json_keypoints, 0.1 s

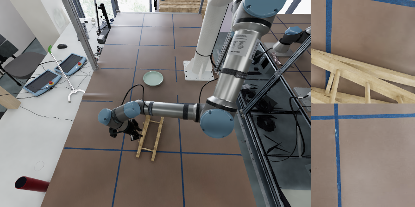R 422 -882 187, -6 -2 -100, -2 -100 3, 88. L 481 719 125, -46 -12 -88, 15 -99 5, 37. Camera 369 1106 1013, 2 -57 -82, -100 -3 0
{"right": {"points": [429.1, -879.0, 306.4, 422.9, -828.2, 185.3, 420.5, -935.7, 188.1]}, "left": {"points": [535.4, 732.5, 230.3, 484.8, 690.6, 126.0, 476.2, 746.4, 123.1]}}

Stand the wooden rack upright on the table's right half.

{"left": {"points": [527.2, 733.2, 216.2, 476.3, 693.2, 111.8, 468.2, 745.3, 109.1]}}
